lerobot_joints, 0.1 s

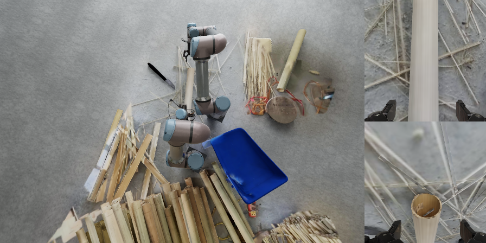R joints 33 -38 80 -88 -87 -165, 404 -580 105, -33 62 -71, -93 -35 12, 87. L joints 20 -68 148 -180 -97 -181, 223 -84 131, -5 -20 -98, -93 -34 12, 88. Camera 116 208 1648, 7 -15 -99, -90 -44 0
{"right_j1.pos": 32.8, "right_j2.pos": -38.2, "right_j3.pos": 80.1, "right_j4.pos": -88.0, "right_j5.pos": -86.8, "right_j6.pos": -165.5, "right_grip.pos": 99, "left_j1.pos": 20.2, "left_j2.pos": -68.0, "left_j3.pos": 148.0, "left_j4.pos": -180.5, "left_j5.pos": -97.2, "left_j6.pos": -180.7, "left_grip.pos": 100}

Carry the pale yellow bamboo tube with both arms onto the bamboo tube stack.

{"right_j1.pos": 33.5, "right_j2.pos": -37.3, "right_j3.pos": 87.7, "right_j4.pos": -96.4, "right_j5.pos": -86.2, "right_j6.pos": -165.0, "right_grip.pos": 99, "left_j1.pos": 19.4, "left_j2.pos": -53.0, "left_j3.pos": 145.9, "left_j4.pos": -193.5, "left_j5.pos": -97.0, "left_j6.pos": -181.5, "left_grip.pos": 100}
